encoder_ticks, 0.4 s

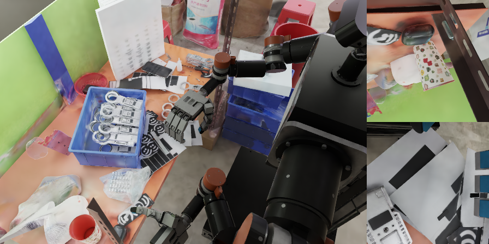R joints 149 -94 -134 -40 -57 -49 93, 408 -1 40, -8 11 -99, -70 -71 -2, 68, tips -100 -55 142, -118 -138 144, -91 -155 141, -63 -171 138. L joints -96 -87 -40 89 95 -130 31, 386 485 148, 94 2 -33, -13 95 -30, 144, tips -105 35 147, -157 204 127, -127 222 126, -95 234 127. Camera 128 617 1039, 28 -53 -80, -88 -47 0
3744,978,522,1596,1405,1489,3108,68,-100,-55,142,-118,-138,144,-91,-155,141,-63,-171,138,954,1062,1589,3055,3132,565,2398,144,-105,35,147,-157,204,127,-127,222,126,-95,234,127

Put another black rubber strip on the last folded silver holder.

3719,1017,522,1492,1360,1539,3179,69,-100,-55,142,-118,-138,144,-91,-156,141,-64,-171,138,954,1062,1589,3055,3132,565,2398,144,-105,35,147,-157,205,127,-127,222,126,-95,234,127
